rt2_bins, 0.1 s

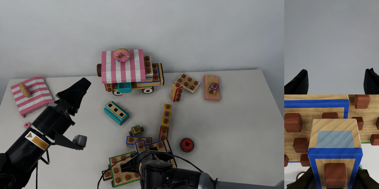R 208 2 147, 49 12 -86, -21 98 1, 31. L 298 140 391, 82 -57 5, 31 38 -87, 56. Camera 14 15 800, 54 -3 -84, -5 -100 0

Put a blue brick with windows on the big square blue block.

0 128 127 128 128 128 128 255 128 128 128 128 128 128 108
